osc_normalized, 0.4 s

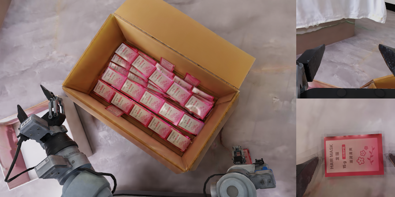R 149 -289 10, 9 -37 -92, -97 -24 0, 100. L 358 350 330, 73 64 -25, 66 -75 1, 78. Camera 302 -1 871, 10 8 -99, 1 -100 -8

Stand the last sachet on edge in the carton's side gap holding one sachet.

[0.005, 0.007, 0.004, 0.000, 0.000, 0.000, -0.95, 0.000, 0.000, 0.000, 0.000, 0.000, 0.000, -0.55]
